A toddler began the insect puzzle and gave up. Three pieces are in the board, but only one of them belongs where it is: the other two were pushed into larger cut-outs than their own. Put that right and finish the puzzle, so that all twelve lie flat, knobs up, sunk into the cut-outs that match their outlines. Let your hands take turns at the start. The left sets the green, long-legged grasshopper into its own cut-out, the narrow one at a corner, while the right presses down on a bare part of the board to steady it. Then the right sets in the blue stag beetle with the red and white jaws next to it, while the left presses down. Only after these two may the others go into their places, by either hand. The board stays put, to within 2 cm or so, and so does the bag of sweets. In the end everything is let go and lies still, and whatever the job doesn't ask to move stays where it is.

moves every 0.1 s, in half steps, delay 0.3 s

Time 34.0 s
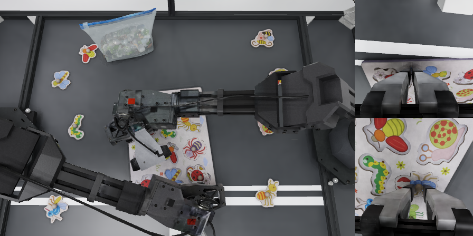C573 R475675291499600499409498459012 L505674257496597526400498492000

R494480500 L494516500
R494480500 L494516500
R487464501500500506514 L494516500
R483450503501500510508 L494516503
R480448503500500511512 L494516500
R482454501500500511505 L494516500
R484454501500500508509 L494516500
R487454504501500507507 L493516501
R492442500501500507500 L493516501
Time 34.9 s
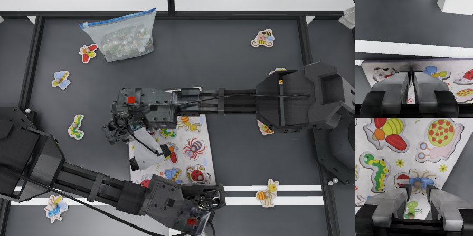C573 R475673291497600498409497459023 L505674257496597526400498492000

R499434499501500507500 L494516500
R538430496500532506500 L494514500
R579436495499566501500 L494516503
R620450494497584500500 L493516501
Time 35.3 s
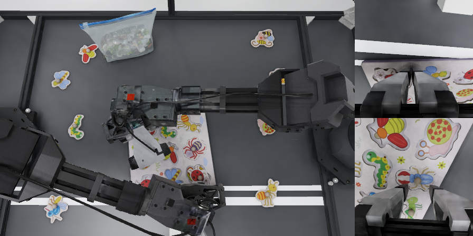C573 R475669291497600498409497459031 L505674257496597526400498492000

R643468491497588497500 L493516501
R649472491499590499500 L494516503
R651476491499590499500 L493516501
R651480491500590500500 L493516501
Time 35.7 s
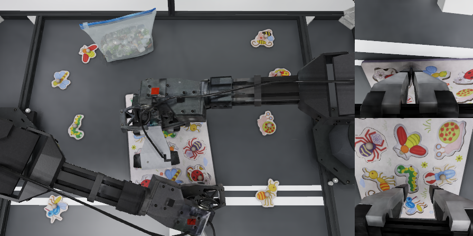C573 R490661290498600498400498498031 L505674257496597526400498492000

R651484491500592500500 L494516503
R651488491499598499500 L493516501
R651492491499602499500 L494516500
R646496491499608496500 L501502499499500501500
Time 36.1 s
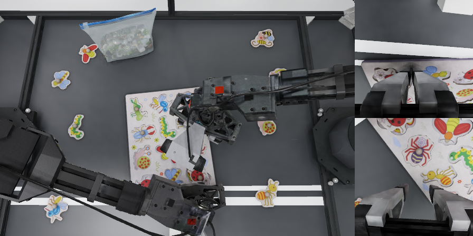C573 R516657288499600499416500554031 L505674257496597526400498492000

R641500492499612496500 L507486499499500499500
R622502492499592496500 L511472497499500496500
R603504494499568496500 L513460496497500494500
R572506496500536494500 L514450497496498493500
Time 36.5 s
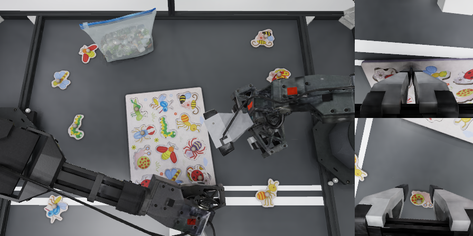C573 R542654287498600499469501595031 L505674257496597526400498492000

R552506499501516496500 L514438500496496493500
R528508500501504496500 L531428526484476490532
R513508501 L546424553476456487532
R504508501 L553448568469438486522
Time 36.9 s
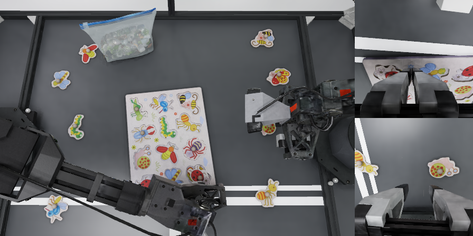C573 R558653286498600499507501600031 L505672256495597526400497491000

R501508501 L551472571466432486500
R501508501 L534502537473450490500
R501508501 L520520506482470493500
R501508501 L509526489490488496500
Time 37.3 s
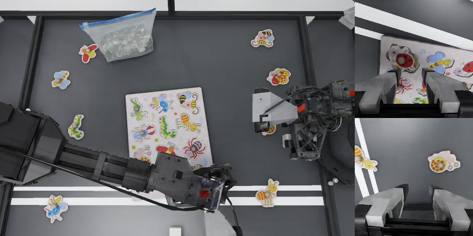C573 R560653286498600499508501600031 L510665262495599512406499466031

R501508501 L503526489
R501508501 L500516492
R501508501 L501508496
R501508501 L499506496
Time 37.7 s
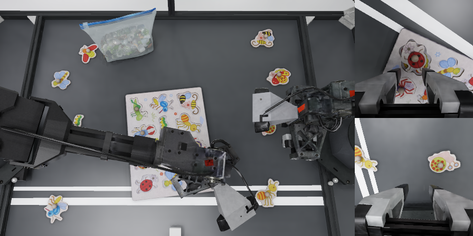C573 R560653286498600499508501600031 L513668265498600502414499449031

R501508501
R501508501
R501508501
R501508501
R501508501
R501508501
R500508503
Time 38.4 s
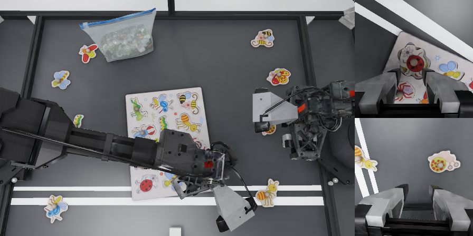C573 R560653286498600499508501600031 L513669265498600501414499449031

R501508501
R501508501
R501508501
R501508501
R499508501 L500508497
R501508501 L500516497
R501508501 L499522493500500500495
R501508501 L497524491500500500495
R499508501 L499520493500502500491
R499508501 L499516493500502500493
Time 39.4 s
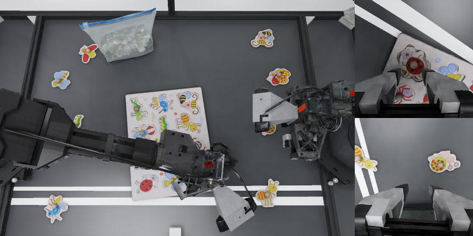C573 R560653286498600499508501600031 L513671264498600501414498449030

R501508501 L497512497501500501493
R501508501 L499504499
R501508501 L499504499501500501481
R499508501 L499504499501502501482
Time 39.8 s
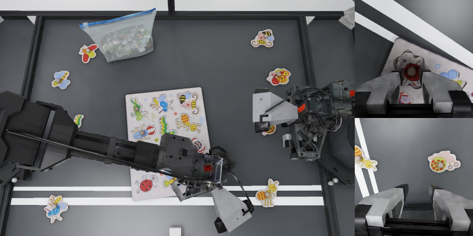C573 R560653286498600499508501600031 L513674263498600501414498449020

R499506501 L499504499501502501490
R499508501 L499504499500502500490
R499508501 L499504499500502500490
R501508501 L499504499
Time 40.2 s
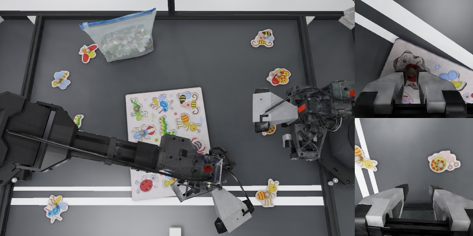C573 R560653286498600499508501600031 L513675263498600501414498449011

R499508501 L499504499
R499508501 L504482499500500497490
R501508501 L513458496500500494490
R500508500 L509446497
R499508501 L509432497499500493490
R499508501 L470422501499464493490
R501508501 L436416504500428494490
R501508501 L397436506501400499490
R501508501 L374462504503388500490
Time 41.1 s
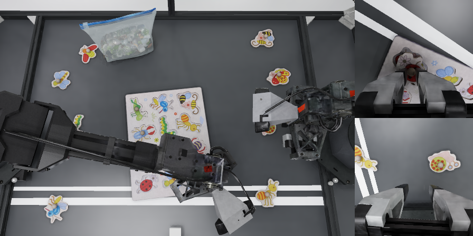C573 R560653286498600499508501600031 L511671263497600501416498445011

R501508501 L387484499501392499490
R501508501 L405498498501398499490
R499508501 L435512494501414499490
R500508503 L456520493503426497490
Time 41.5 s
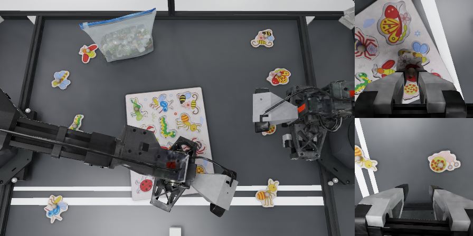C573 R560653286498600499508501600031 L493663263496600501466500406011

R501508501 L472532489503458497490
R500508500 L482540484500486497490
R500508500 L490532490
R500508500 L493528493
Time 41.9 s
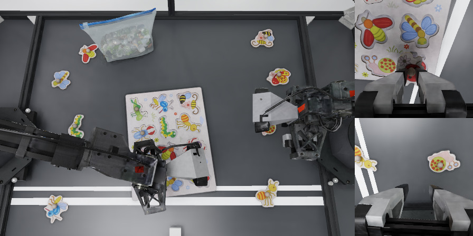C573 R560653286498600499508501600031 L481666262496600501520502402011

R500508500 L493522499
R500508500 L496514501
R500508500 L496508501
R500508500 L497508503
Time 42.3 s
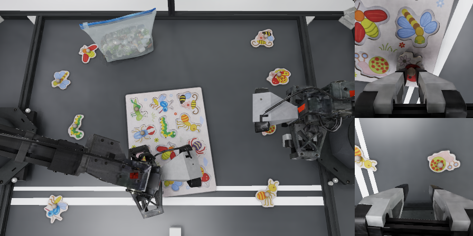C573 R560653286498600499508501600031 L480671260498600500524500403011

R501508501 L496506501
R500508500 L497508503
R501508501 L496508501
R500508500 L496506501
R500508500 L497506503
R500508500 L497506503
R500508500 L497506503
R500508500 L497506503
R500508500 L497506503
R500506500 L496510501
R500508500 L494514500
R500508500 L493514499
R500508500 L494516500
R500508500 L493520501503502503490
R499508501 L490526504503500506490
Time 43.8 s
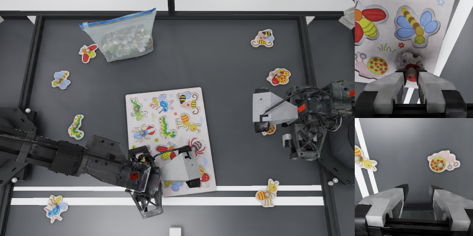C573 R560653286498600499508501600031 L479672259498600500524500403011

R500508500 L490522504503502506490
R500508500 L490516504503502506490
R500508500 L494510503
R500508500 L493512504
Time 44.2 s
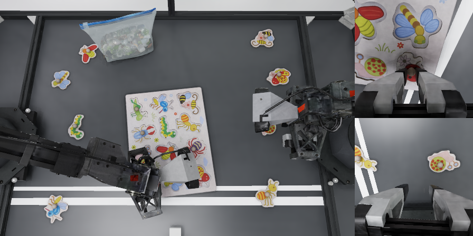C573 R560653286498600499508501600031 L479674259497600500524501403011

R500508500 L494512503
R500506500 L493512504
R500508500 L494510503
R500508500 L494512503
R500508500 L494512503
R500508500 L494512503
R500508500 L494512503
R500508500 L494510503
R500508500 L493512504
R499508501 L493512504
R500508500 L494510503
R499504501 L494510503
L494510503
L494510503
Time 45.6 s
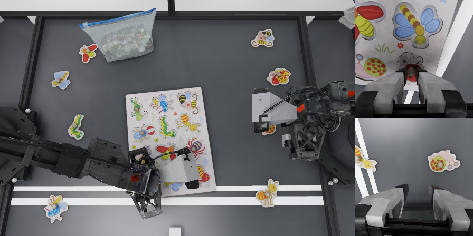C573 R561654286499600499509501600031 L478675259496600501524501403011

R500504500 L494510503
L493512504
L494510503
L494510503
L494510503
L494510503
L494510503
L494510503
L494510503
R494500483500490500500 L504498501501500499514
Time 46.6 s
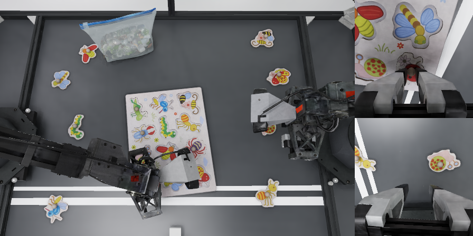C573 R561654287500600499509501600031 L478675259496600501524501403011

R493504467500480500500 L510486499500500497508
R485504428500460500500 L511484497499502496512
R477502397501446501500 L513482496499500496506
R470502367501432501500 L511476497499500496510
R465504351501426501500 L511472497499500496507
R467512358501420501500 L508460500499502493500
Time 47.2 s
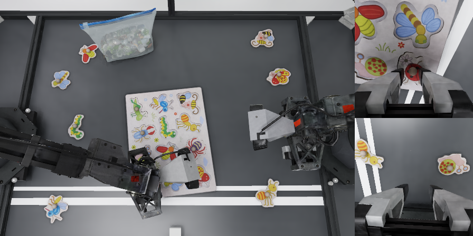C573 R560655279501600500494500600031 L478674259496600501524502403023

R468518368501416501500 L508446503499500493500
R478534415499422501500 L479438530499504493500
R485546456499428501500 L449438559499510496500
R492550494499458501500 L416452589500512500500
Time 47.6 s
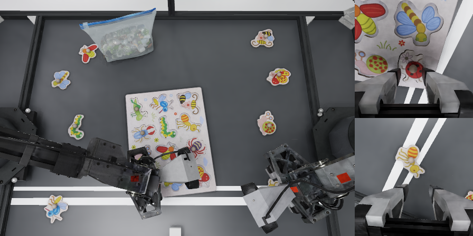C573 R556658254502600502449499586031 L478672259495600501524502403031

R497548511499484501500 L400464610500510500500
R503540520 L393472614500510500500
R504530518 L395478613499510499500
R503514514 L395482610499512499500
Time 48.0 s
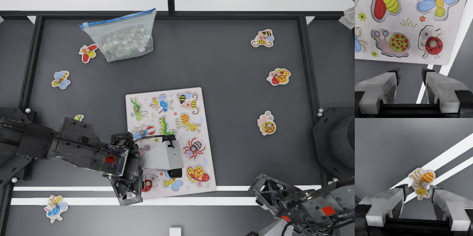C573 R554666245501600502421499562031 L467664269495600501516502401031

R503506509 L392488607497512497500
R504502507 L396498597497512497500
R503500506 L403504590499512499500
R503502506 L416522563499514499500
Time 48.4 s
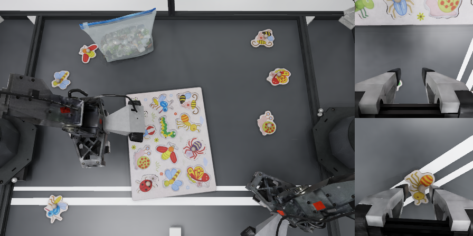C573 R554671247500600502421499561031 L448661288494600500506500400031

R503500506 L429536545499516499500
R504500507 L455546514500510500500
R504502507 L475548494
R504500507 L485542487
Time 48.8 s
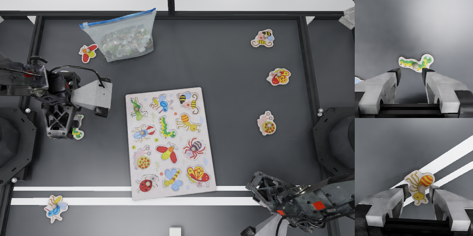C573 R554671247500600502421499561031 L432662301495600499496499400031

R504500507 L490532487
R503500506 L493520493
R503500506 L494512497
R503500506 L496506499
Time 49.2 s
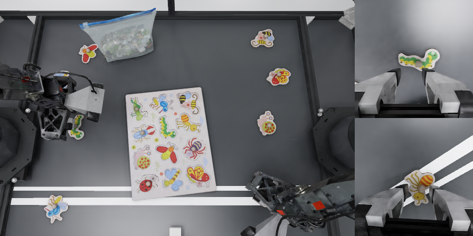C573 R554671247500600502421499561031 L427669301496600499493499400031

R504500507 L496506499
R501500507 L496506499
R501500504 L496506499
L496506499
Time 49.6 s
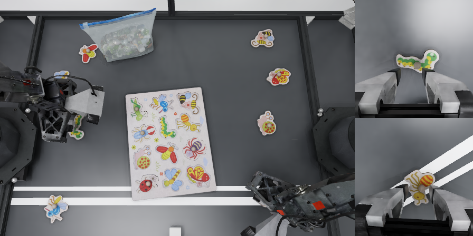C573 R554671247501600502421499561031 L427670301496600499493499400031

L496504499
R501498504 L496504499
R501498504
R501498504
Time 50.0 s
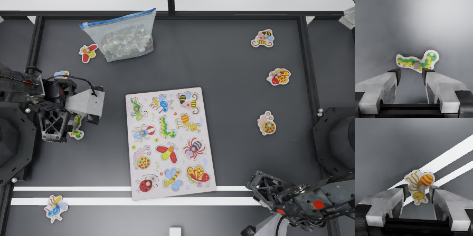C573 R554671247501600502421499561031 L427670301496600499493499400031

hold
hold
hold
hold
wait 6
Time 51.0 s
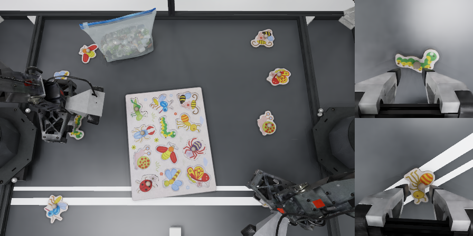C573 R554671248501600502421499561031 L427671301495600499493499400031

R501506504
R501512507
R501518510
R503524511
R504526513500500497494
R504526513500500497494
R504522510500502497491
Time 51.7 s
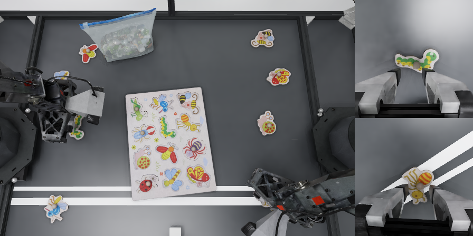C573 R554672249500600502421499561031 L427671301495600499493499400031

R507520507501502496494
R507516504501500496494
R506512503
R504510501503500497480
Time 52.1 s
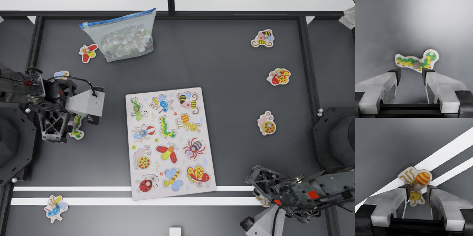C573 R555675251500600501421499561022 L427671301495600499493499400031

R503510503501500499482
R504510504503500497489
R504510501503500497489
R504510501501500499489
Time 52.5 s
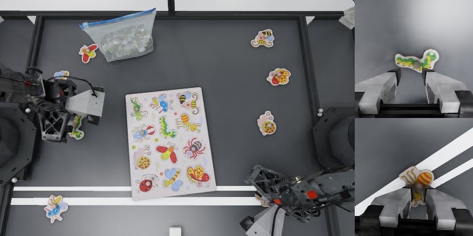C573 R555676251501600501421500561011 L427671301495600499493499400031

R506510503
R503510503
R494492497500500500490
R484474490499500504490
R482460496
R479450498497502506490
R452448528497526503490
R428446555499548501490
R401452581499564501490
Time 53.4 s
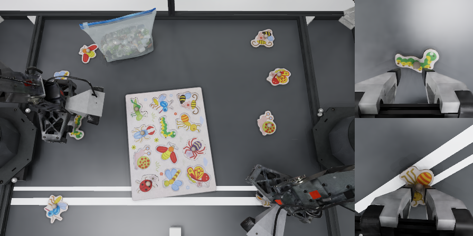C573 R555672251500600502421499561011 L427671301495600499493499400031

R388460591497566500490
R376470594499568499490
R372474595499570499490
R369478595499574501490
